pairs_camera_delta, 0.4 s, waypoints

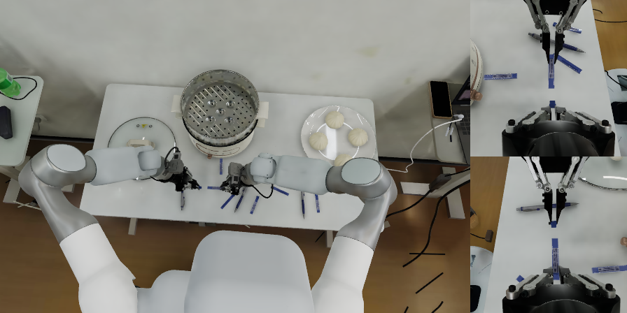R -51 122 1367, -51 28 81, 6 -93 35, 10. L -145 119 1370, 49 34 81, -6 93 -35, 9. Camera 1381, 1 -35 -93

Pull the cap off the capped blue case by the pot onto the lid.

R: position x=+10 y=-17 z=+14 rotation rx=-2.7 ry=+13.9 rz=+21.5 grip=-10 | L: position x=-75 y=-40 z=+2 rotation rx=+0.1 ry=-4.5 rz=-9.4 grip=-9
